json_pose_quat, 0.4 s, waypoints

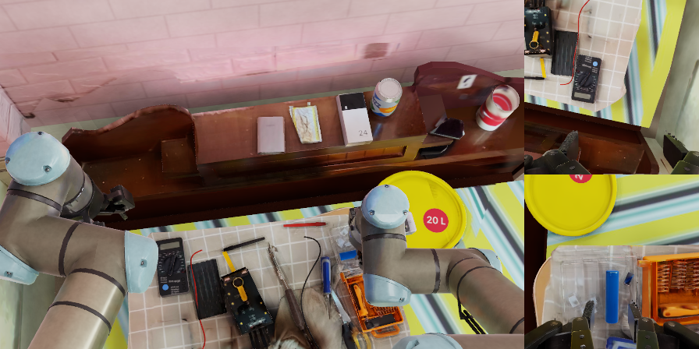R 429 -206 55, 0 -1 -100, -99 -13 0, 39. L 470 300 260, 0 0 -100, -26 97 0, 88. Camera 168 21 1267, 35 -3 -94, -7 -100 0
{"right": {"position": [0.429, -0.206, 0.055], "rotation": [0.003, 0.751, -0.660, 0.001], "gripper": 0.039}, "left": {"position": [0.470, 0.300, 0.260], "rotation": [0.002, 0.130, -0.992, 0.002], "gripper": 0.088}}

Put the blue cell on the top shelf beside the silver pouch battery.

{"right": {"position": [0.428, -0.206, 0.048], "rotation": [0.003, 0.751, -0.661, 0.000], "gripper": 0.038}, "left": {"gripper": 0.087}}
